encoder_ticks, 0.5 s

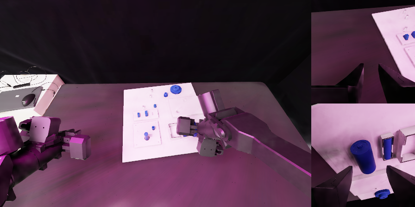R joints 15 104 72 -32 3 -158, 419 -146 67, 44 7 -89, 10 99 13, 45. L joints 10 73 51 -19 14 12, 369 273 161, 76 -11 -64, -15 -99 0, 20. Camera 185 7 548, 60 1 -80, -1 -100 -3
2224,3229,2869,1685,2079,252,45,2161,2876,2623,1829,2207,2189,20

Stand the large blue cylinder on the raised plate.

2218,3205,2820,1733,2081,55,46,2161,2876,2623,1829,2207,2189,21
